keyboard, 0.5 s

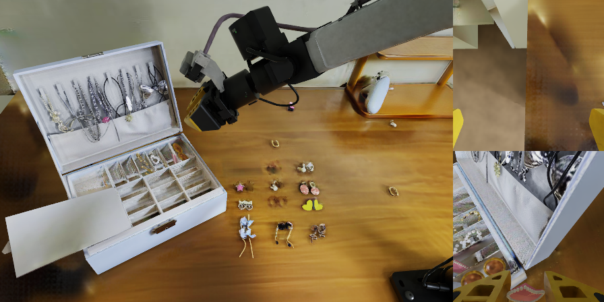R -51 356 441, -82 57 1, 3 3 100, 24. L -493 149 346, -3 89 46, 100 -1 9, 94. Camera 453, 3 71 70, 100 -4 0

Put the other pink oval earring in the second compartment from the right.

R> a18 f9 s20 i1 q4 j2 x24
